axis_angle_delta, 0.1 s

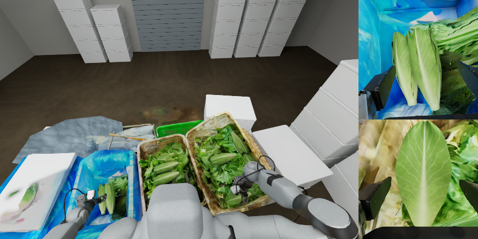R 213 -390 533, -11 6 -99, 97 24 -9, 91. L 276 547 476, 57 10 -82, 18 -98 0, 79. Camera -78 -18 1616, 68 -1 -73, -4 -100 -2

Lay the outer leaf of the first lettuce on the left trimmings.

right position: -0.1 0.0 -0.9; rotation: 0.51 0.82 -0.27 0.4; gripper: 9.2
left position: 0.0 0.0 0.0; rotation: -0.85 0.02 -0.53 0.1; gripper: 7.9
